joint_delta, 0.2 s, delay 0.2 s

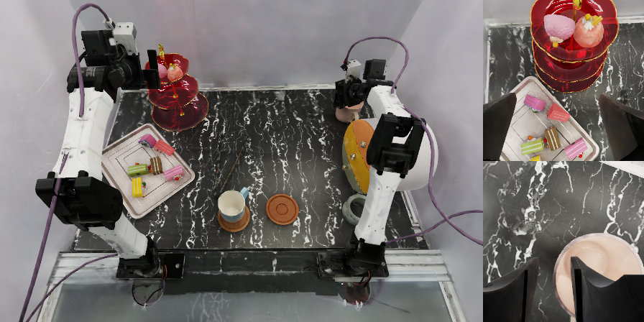R joints -10 135 116 -29 -22 -22, 591 -362 88, 68 26 -69, 34 -94 -1, 35. L joints 3 98 108 -43 5 2, 471 312 327, 85 -4 -53, -4 -100 1, 94. Camera -125 9 848, 51 2 -86, 0 -100 -2

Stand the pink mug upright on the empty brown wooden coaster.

R499509504499501499499 L500500500500500500501
